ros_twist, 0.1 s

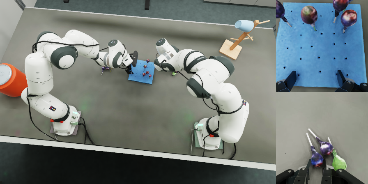R 463 -258 16, -5 -43 -90, -98 -13 12, 24. L 429 73 18, -1 -37 -93, -100 5 0, 85. Camera -200 -5 1206, 34 2 -94, 9 -100 2

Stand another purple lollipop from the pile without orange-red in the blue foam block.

right_twist: {linear: {x: 0.005, y: 0.003, z: 0.045}, angular: {x: -0.03, y: 0.03, z: -0.03}}
right_gripper: {position: 0.000}
left_twist: {linear: {x: 0.000, y: 0.000, z: 0.000}, angular: {x: 0.00, y: 0.00, z: 0.00}}
left_gripper: {position: 0.085}
